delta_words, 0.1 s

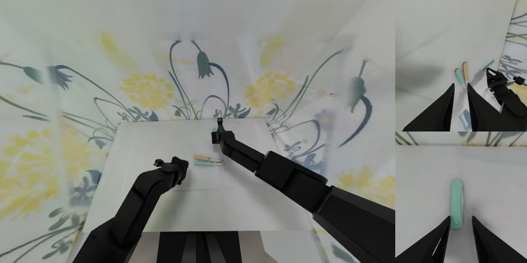R 131 616 307, -2 90 44, 100 -1 8, 41. L -54 549 124, 33 82 46, 25 -55 80, 24. Base. Camera 641, 1 87 49, 100 -1 0

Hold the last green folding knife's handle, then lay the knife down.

R down 3 away 1 tipaway 0 close 1 L right 0 tipaway 0 open 2 B500500500
